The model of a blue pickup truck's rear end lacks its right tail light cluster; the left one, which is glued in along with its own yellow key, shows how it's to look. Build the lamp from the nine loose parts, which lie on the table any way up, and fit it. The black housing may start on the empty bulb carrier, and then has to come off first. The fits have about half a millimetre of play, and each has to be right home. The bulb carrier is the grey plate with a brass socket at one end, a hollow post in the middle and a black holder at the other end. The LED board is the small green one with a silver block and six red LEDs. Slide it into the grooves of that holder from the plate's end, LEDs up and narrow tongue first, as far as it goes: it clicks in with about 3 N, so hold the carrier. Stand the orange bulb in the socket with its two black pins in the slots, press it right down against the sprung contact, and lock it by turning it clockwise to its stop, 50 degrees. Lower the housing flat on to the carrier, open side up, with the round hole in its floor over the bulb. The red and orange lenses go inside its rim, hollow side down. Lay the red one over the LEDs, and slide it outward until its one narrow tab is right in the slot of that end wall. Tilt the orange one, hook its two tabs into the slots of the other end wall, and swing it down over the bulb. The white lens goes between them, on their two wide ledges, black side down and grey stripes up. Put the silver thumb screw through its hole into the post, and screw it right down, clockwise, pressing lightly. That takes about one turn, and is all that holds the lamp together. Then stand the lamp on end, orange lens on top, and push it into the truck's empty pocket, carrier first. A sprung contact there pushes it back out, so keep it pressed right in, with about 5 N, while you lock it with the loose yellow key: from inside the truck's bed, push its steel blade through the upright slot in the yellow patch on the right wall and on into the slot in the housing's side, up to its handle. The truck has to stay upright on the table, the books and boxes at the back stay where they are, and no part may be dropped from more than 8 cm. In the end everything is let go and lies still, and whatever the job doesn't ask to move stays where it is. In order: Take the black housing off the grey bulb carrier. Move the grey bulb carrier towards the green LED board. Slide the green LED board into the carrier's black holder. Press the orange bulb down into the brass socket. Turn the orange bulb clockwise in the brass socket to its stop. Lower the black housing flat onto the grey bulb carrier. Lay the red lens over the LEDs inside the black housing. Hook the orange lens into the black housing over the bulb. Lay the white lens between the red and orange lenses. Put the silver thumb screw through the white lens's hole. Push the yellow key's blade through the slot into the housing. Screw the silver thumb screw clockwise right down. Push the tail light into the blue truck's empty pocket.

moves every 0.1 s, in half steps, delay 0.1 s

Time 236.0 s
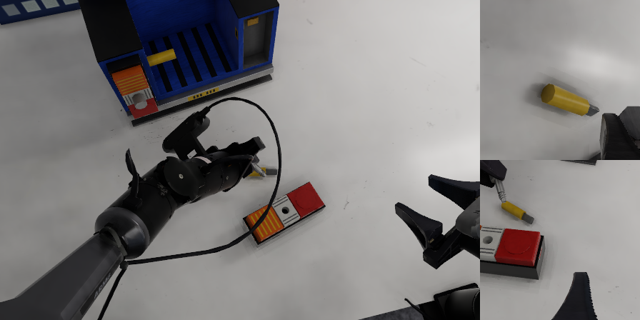C567 R569633295448553567579500561062 L511652316548575547571436529019

L544460495545516520490
L541460493542514522490
L538460488542514522490
L532460485542512524490
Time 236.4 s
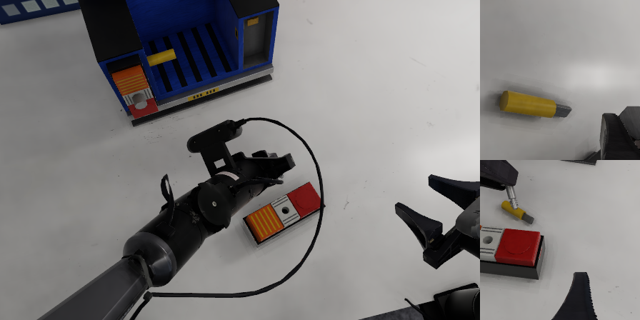C567 R569633295448553567579500561062 L520648314545568559581441506019

L529460480541512528490
L522460476541512530490
L516462473538510531490
L510464472536508531490
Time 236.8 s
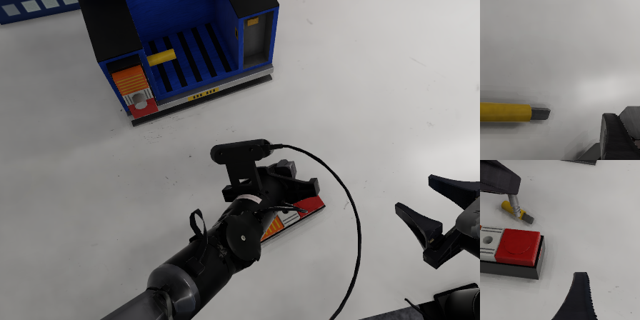C567 R569633295448553567579500561062 L526644309540561568589456487019

L507464469536508533490
L502466466533506534490
L498466463531506536490
L492472461529506537490
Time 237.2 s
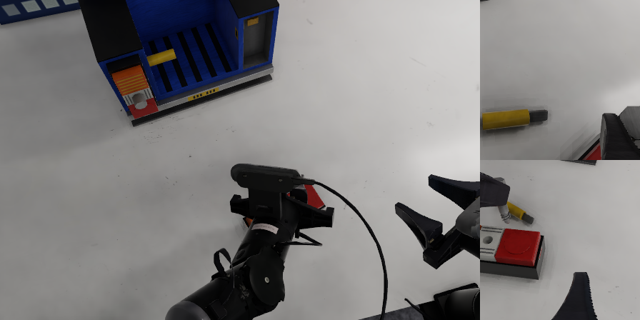C567 R569633295448553567579500561062 L527641303533557575594475477019

L488480462526504539490
L489484477519502527490
L490496488513500515490
L493506496509500506490
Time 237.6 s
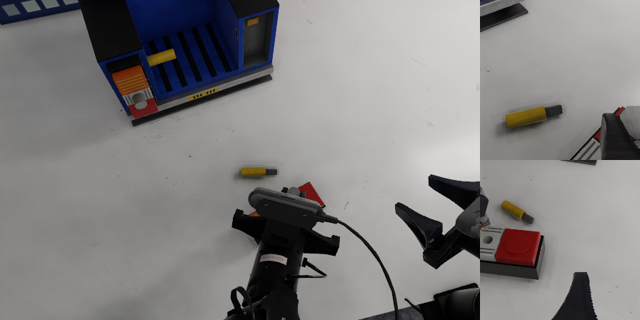C567 R569633295448553567579500561062 L526640297525553581596498472019

L497512497508500502490
L500512500506500501490
L502510500
hold
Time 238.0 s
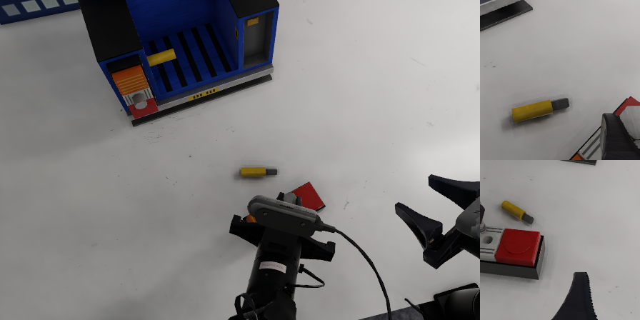C567 R569633295448553567579500561062 L525644296524553582596500472019

L502502502
L501504504
L501508504
L501504504
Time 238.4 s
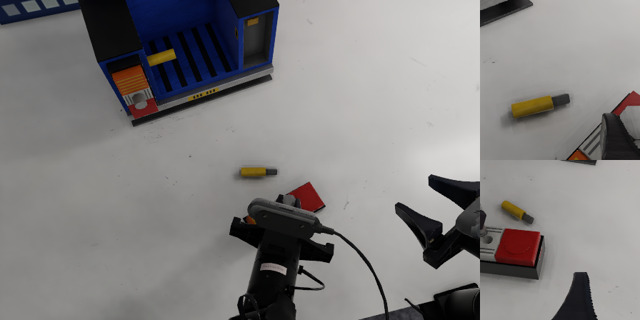C567 R569633295448553567579500561062 L525646296524553582596500472019

L501498504
L501492504
L501492504
L501492504
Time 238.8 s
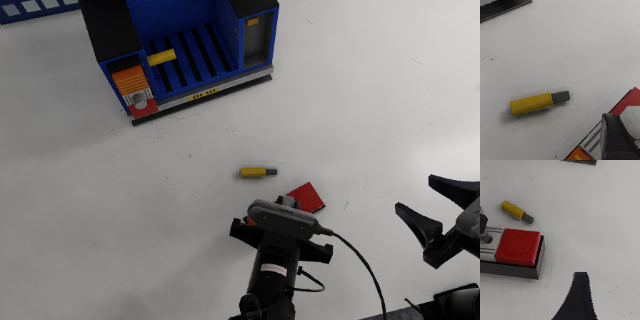C567 R569633295448553567579500561062 L525647296524553582596500472019

L501492504
L501494504
L502496502
hold
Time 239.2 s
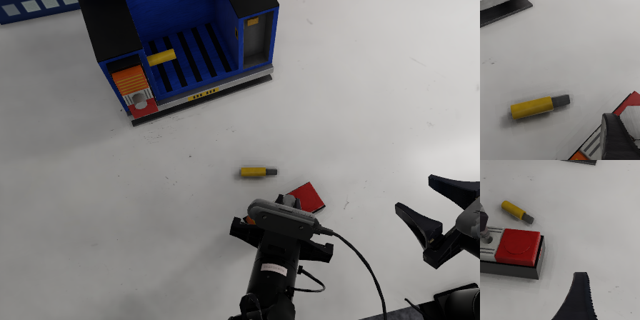C567 R569633295448553567579500561062 L526646296524551582596500472019

hold
hold
L502504498502500500490
L505508497
L503514497
